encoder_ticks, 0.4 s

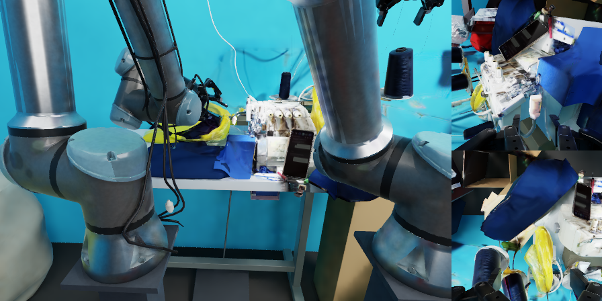R joints 44 -126 110 -95 -71 -42, 372 -338 433, 48 -2 -88, 0 100 -3, 88. L joints 73 -83 148 -208 -123 -56, 431 121 190, 48 -72 -50, -10 52 -85, 41. Camera -375 67 374, 93 4 -37, 4 -100 1
2547,611,3298,966,1239,1566,88,2874,1102,3732,-324,646,1411,41

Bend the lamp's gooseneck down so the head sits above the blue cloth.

2547,611,3298,966,1239,1566,88,2919,1023,3735,-229,610,1443,41
